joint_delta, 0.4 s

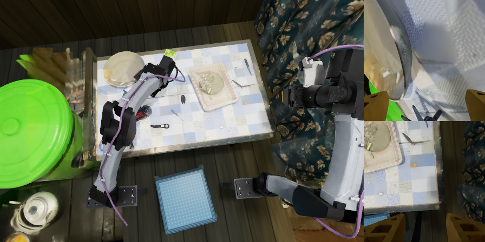R joints -13 78 100 -85 -5 -12, 276 -357 313, 45 0 -89, 0 -100 1, 34. L joints -28 143 122 -62 -40 17, 495 167 51, 39 53 -76, -53 -55 -65, 69. Camera 32 5 876, 31 -1 -95, -6 -100 -1

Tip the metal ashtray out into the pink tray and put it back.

R500500500500500500501 L475401564355485460501
